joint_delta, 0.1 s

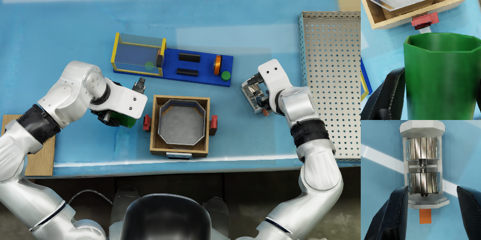R joints -86 -56 86 32 76 51 24, 376 -197 65, 33 20 -93, 53 -85 1, 40. L joints -104 73 -91 -3 -36 21 -76, 276 130 162, -6 -26 -96, -97 24 0, 52. Camera 81 -17 955, 24 2 -97, 10 -99 0

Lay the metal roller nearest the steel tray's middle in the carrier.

R492464497451509519499490 L500500500500500500500489
